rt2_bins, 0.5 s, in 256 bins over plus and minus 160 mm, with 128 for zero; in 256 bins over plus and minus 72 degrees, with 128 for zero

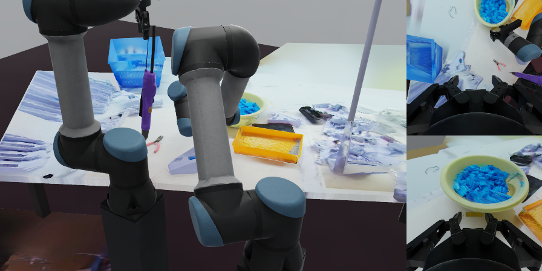R 540 233 28, 69 -15 -71, -21 -98 1, 61. L 456 498 369, 1 1 -100, -65 -76 -1, 85. Camera -682 -410 794, 74 42 -52, 49 -87 0

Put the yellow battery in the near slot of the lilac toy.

0 128 128 128 128 128 128 192 128 128 128 128 128 128 0
